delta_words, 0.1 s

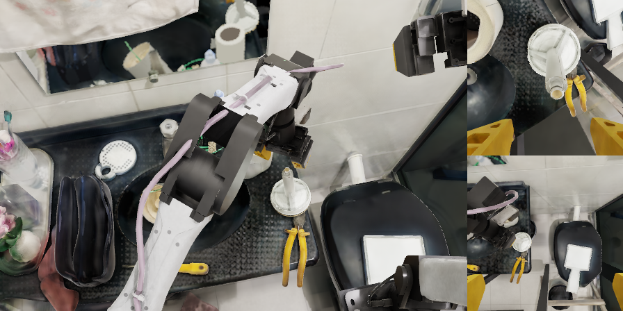R 274 471 375, -11 88 46, 98 2 18, 94. L 101 840 392, 13 98 -17, 90 -19 -39, 57. Camera 1027, 0 90 43, 100 0 0

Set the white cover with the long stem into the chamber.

R right 0 L right 1 down 8 near 4 tipaway 0 close 1
